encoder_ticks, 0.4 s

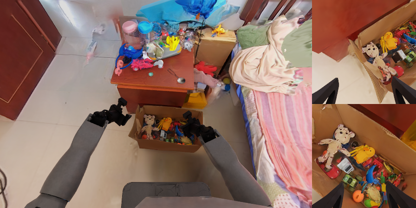R joints 7 -16 20 85 0 -29 17, 492 -113 369, 56 37 -74, 56 -83 0, 56. L joints -3 29 -16 -86 4 28 31, 540 236 429, 51 -43 -74, -64 -77 0, 71. Torso joints -520. Base. Camera 161 60 1244, 47 0 -88, 0 -100 0
2133,1861,2277,3012,2047,1722,2237,56,2014,2380,1870,1071,2095,2370,2401,71,-520,0,0,2048

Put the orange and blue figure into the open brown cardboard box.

done
